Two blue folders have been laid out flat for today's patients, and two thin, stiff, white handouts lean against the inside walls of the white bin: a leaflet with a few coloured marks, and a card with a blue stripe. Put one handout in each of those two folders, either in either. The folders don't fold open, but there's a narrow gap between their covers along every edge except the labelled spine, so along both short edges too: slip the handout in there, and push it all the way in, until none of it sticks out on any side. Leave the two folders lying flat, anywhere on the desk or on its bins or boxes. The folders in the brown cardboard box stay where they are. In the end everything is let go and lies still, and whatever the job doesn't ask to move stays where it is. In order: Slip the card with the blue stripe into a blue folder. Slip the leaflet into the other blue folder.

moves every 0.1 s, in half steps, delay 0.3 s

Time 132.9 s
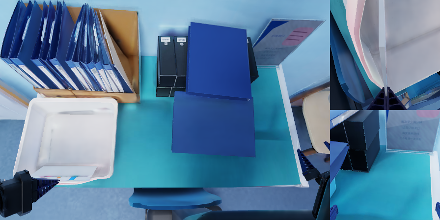C570 R632658278476528593597500525104e645595158 L426677251558574534500458591002e431597196

L558428534514506495498
L539460521510504497498
L512486505
hold
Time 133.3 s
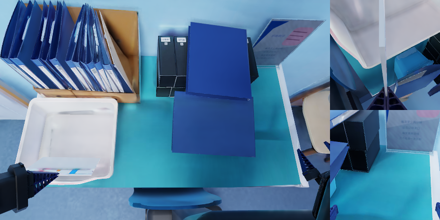C570 R632658278476528593597500525104e645595158 L433660256560570538501452588002e432587191

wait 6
L525486514504502498498
L548470525510504497498
L550468527512504497498
L550474525512504497498
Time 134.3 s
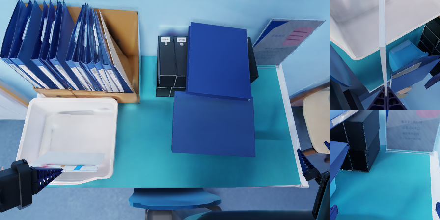C570 R632658278476528593597500525104e645595158 L437657258562568539502449586002e433586188

L558474530512506495498
L554476526510506495498
L556480526510506497498
L562484530512508497498
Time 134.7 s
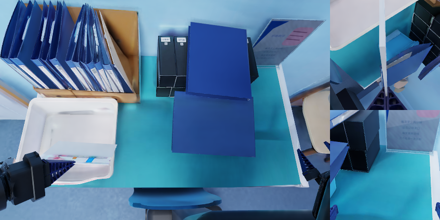C570 R632658278476528593597500525104e645595158 L448651263565563543503442581002e434586184

L558486526510508497498
L559492524510508499498
L566498526510508499498e502526500
L563500522508508499498e500526502
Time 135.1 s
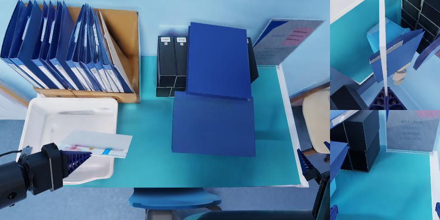C570 R632658278476528593597500525104e645595158 L459647269568558545505436576002e435587183

L563498522510506497498
L567502522510506497498
L563502518508506497498
L563502516510506497498
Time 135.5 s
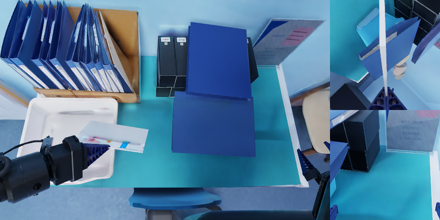C570 R632658278476528593597500525104e645595158 L472646274571554545507430571002e435591183

L569502517510506497498
L565502514510504497498
L565502514510504497498
L569502517510504497498
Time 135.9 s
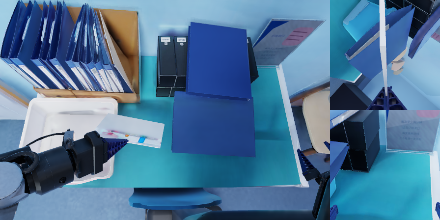C570 R632658278476528593597500525104e645595158 L484647278574549546508425566002e435594185

L563500514510504497498
L565502512510504497498e501532514
L571502513512504497498e503538516
L565498510510504495498
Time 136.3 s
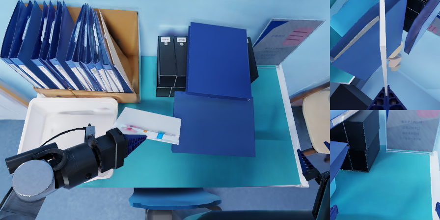C570 R632658278476528593597500525104e645595158 L497647281576544548508421560002e434598187

L566500508510502495498
L569502511514500497498
L566500506512500497498
L566500502514498497498
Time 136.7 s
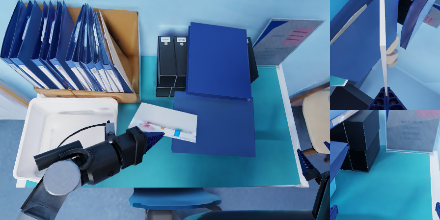C570 R632658278476528593597500525104e645595158 L510648284578538550507416554002e435604190

L572500501516496499498
L568498496514496499498
L569500490516494499498
L571502487520490501498e475476615
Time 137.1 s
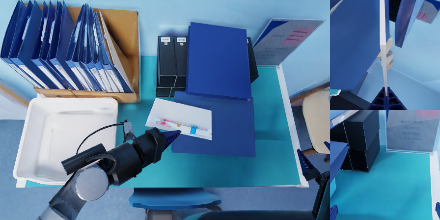C570 R632658278476528593597500525104e645595158 L524649286577532556505411545002e434608195

L567502480518494501498
L563508486516492503498
L561504490514492501498
L553500491512492499498
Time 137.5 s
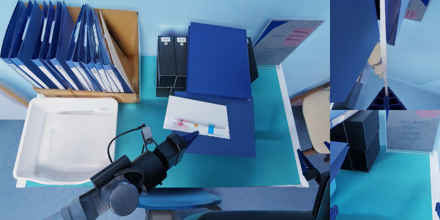C570 R632658278476528593597500525104e645595158 L537649285572524564504405532002e432608209

L540502495510494501498
L520502497
L516502503502498500498
L518502507504496500498
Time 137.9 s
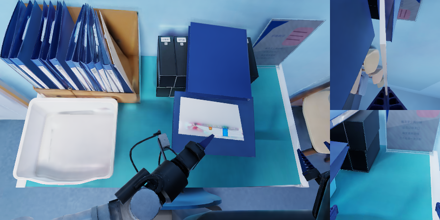C570 R632658278476528593597500525104e645595158 L548650283568518571504402522002e437620214

L520500505
L516500505
L512500505502500500498
L510502503
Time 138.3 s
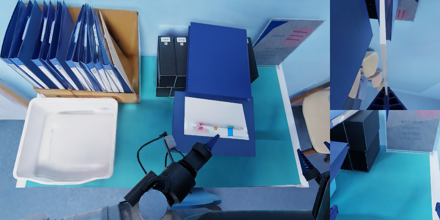C570 R632658278476528593597500525104e645595158 L552651284566517573504402519002e440626215

L508500503504498500498
L508500505
L508502503
L506500502
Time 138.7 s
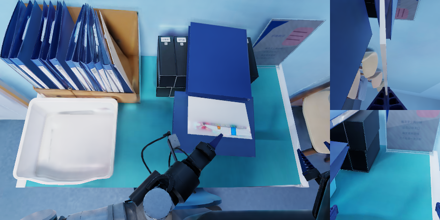C570 R632658278476528593597500525104e645595158 L555651285566516573504402518002e443629216

L504500502
hold
hold
hold
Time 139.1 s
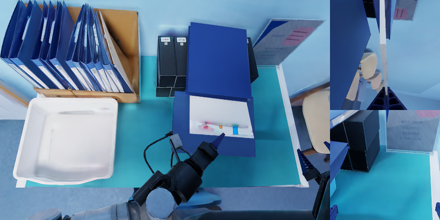C570 R632658278476528593597500525104e645595158 L556651285566515574503402517002e444631217

hold
L501502514
L502504528498500500498
L502502538
L503500542
L505500544
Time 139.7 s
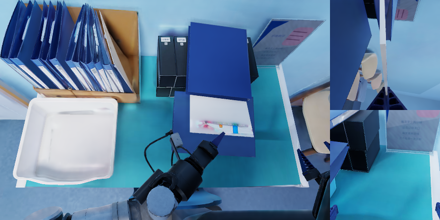C570 R632658278476528593597500525104e645595158 L556652287566516574503402518002e445631219

L507500545
L504500524502500500514
L502498506502500500514
L503496516488500507532
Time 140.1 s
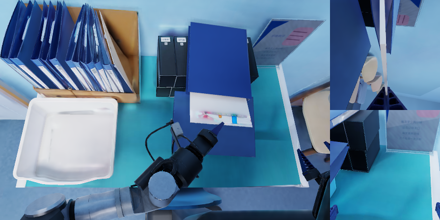C570 R632658278476528593597500525104e645595158 L557653295566516574503402519002e446631225

L504492534475500512524
L509480549483502509520
L509488553492500505509
L504498556494498504511
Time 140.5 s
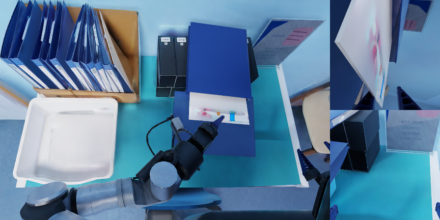C570 R632658278476528593597500525104e645595158 L557654300564525573507404526031e446629233

L504500556494500502507
L505498552496500502506e511462549
L501496546e509462547
L502500538
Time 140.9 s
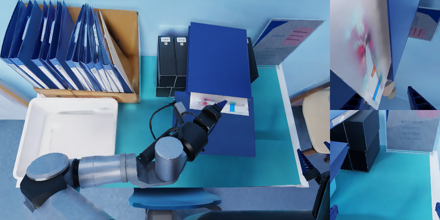C570 R632658278476528593597500525104e645595158 L559653310563533570511407535050e448621248

L502502536
L502500534
L502498528e508472527
L503498522e508470527
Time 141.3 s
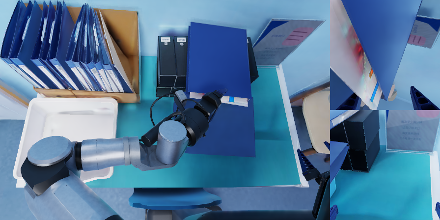C570 R632658278476528593597500525104e645595158 L559653319563535570511407536054e450615256

L501500512
L499500510
L501500512
L501500512e505478516
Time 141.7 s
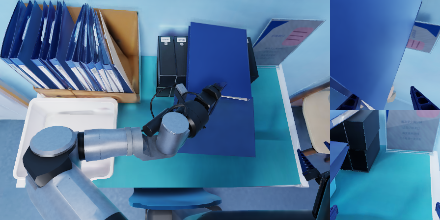C570 R632658278476528593597500525104e645595158 L560653325563535570511407536054e451612260

L501500510e505476518
L497500512
L497502512
L499502510
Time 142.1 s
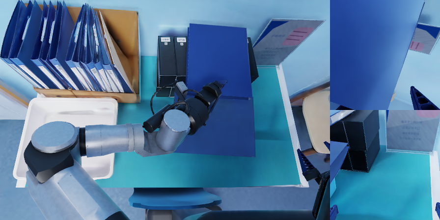C570 R632658278476528593597500525104e645595158 L560653327563535569511407536054e452610262

L500502506e503486508
Le501486508
hold
L496502502
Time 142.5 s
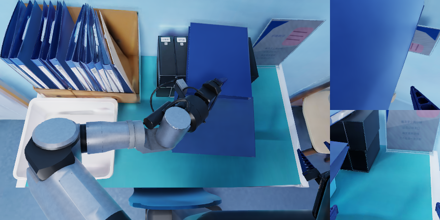C570 R632658278476528593597500525104e645595158 L560652328563534569511407536054e453608263

L496502502
hold
L497500482
L496500464
L491494447
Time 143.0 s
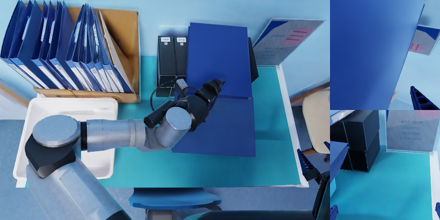C570 R632658278476528593597500525104e645595158 L560653329563534569511407536054e453606264

L485484451e477478486
L490488465e484478495
L479472461
L461458447
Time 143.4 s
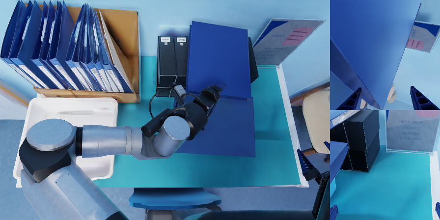C570 R632658278476528593597500525104e645595158 L558652322562535570511407536054e450606261

L476470462
L499490486
L504496498
L502498498
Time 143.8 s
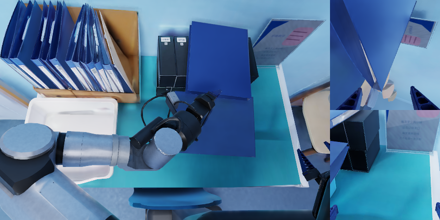C570 R632658278476528593597500525104e645595158 L552647314562535570512407536054e444600258

L502498498
L502498498
L502498498
hold
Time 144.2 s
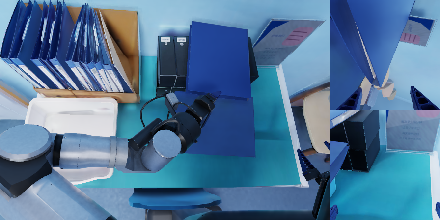C570 R632658278476528593597500525104e645595158 L552646313563535570511407536054e443599257

hold
hold
hold
hold
